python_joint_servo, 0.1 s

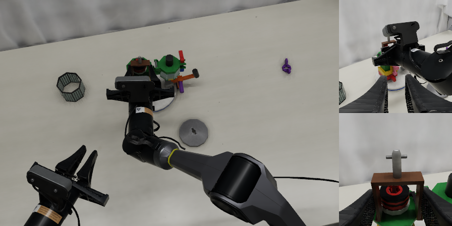R joints 46 134 -92 78 -55 -53, 495 17 162, 98 -8 -19, -9 -100 -1, 47. L joints -29 56 -14 4 -28 -3, 260 144 247, 84 -51 -17, -52 -86 -1, 19. Camera -6 9 986, 42 -5 -91, -13 -99 0
right.servo_j([0.807, 2.334, -1.606, 1.358, -0.961, -0.919])
right.gripper.move(0.047)
left.servo_j([-0.511, 0.979, -0.241, 0.066, -0.485, -0.044])
left.gripper.move(0.019)

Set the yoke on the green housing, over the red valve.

right.servo_j([0.806, 2.347, -1.629, 1.361, -0.956, -0.935])
right.gripper.move(0.001)
